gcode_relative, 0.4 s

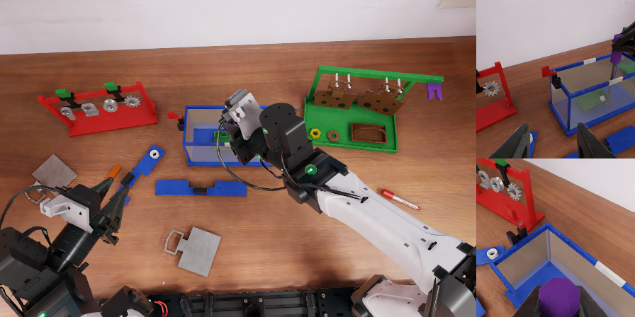R 374 36 212, 65 60 -46, 68 -73 0, 20. L 232 249 248, 88 -44 -21, -45 -89 -1, 31. Camera 72 27 797, 35 -1 -94, -4 -100 0

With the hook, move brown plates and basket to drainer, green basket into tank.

T1 G91 G1 X5.5 Y-0.4 Z65.0 A0.8 B-1.8 C0.5 S0.0
T2 G91 G1 X0.0 Y0.0 Z0.0 A0.0 B0.0 C0.0 S30.3
